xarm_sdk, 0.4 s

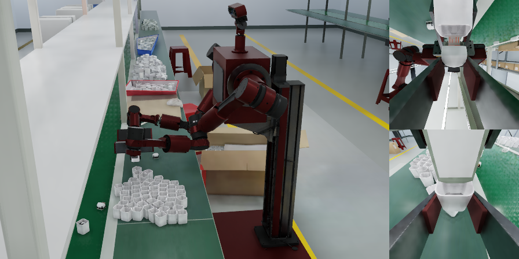R 496 10 89, 0 89 -46, 100 0 0, 34. L 497 24 152, 0 -96 -27, 100 0 0, 26. Base. Camera 455 1819 868, -12 -93 -34, -99 12 0
right.set_servo_cartesian([496.3, 9.5, 88.6, 179.7, -62.3, 90.4])
right.set_gripper_position(315)
left.set_servo_cartesian([496.5, 24.0, 152.1, 179.2, 74.4, 89.2])
left.set_gripper_position(242)
base.move(0.0, 0.0, 0.0)

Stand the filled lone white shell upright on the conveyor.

right.set_servo_cartesian([496.4, 9.3, 88.4, 179.7, -62.3, 90.4])
right.set_gripper_position(0)
left.set_servo_cartesian([496.0, 20.0, 139.7, 184.8, 72.6, 94.5])
left.set_gripper_position(0)
